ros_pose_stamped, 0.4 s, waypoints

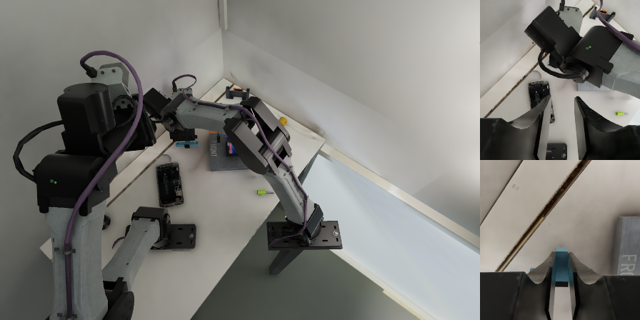R 318 146 41, 53 0 -85, 1 -100 1, 13. L 164 182 325, 85 -9 -51, 0 -99 17, 26. Camera -192 -8 837, 47 -2 -88, -2 -100 1
right_pose: {position: {x: 0.3179, y: 0.1461, z: 0.0413}, orientation: {x: 0.961, y: 0.006, z: 0.278, w: 0.004}}
right_gripper: {position: 0.0134}
left_pose: {position: {x: 0.1640, y: 0.1821, z: 0.3252}, orientation: {x: 0.869, y: 0.043, z: 0.487, w: 0.074}}
left_gripper: {position: 0.0261}

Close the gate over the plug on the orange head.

right_pose: {position: {x: 0.3187, y: 0.1471, z: 0.0566}, orientation: {x: 0.958, y: 0.002, z: 0.286, w: -0.010}}
right_gripper: {position: 0.0000}
left_pose: {position: {x: 0.1638, y: 0.1820, z: 0.3254}, orientation: {x: 0.869, y: 0.043, z: 0.488, w: 0.074}}
left_gripper: {position: 0.0265}
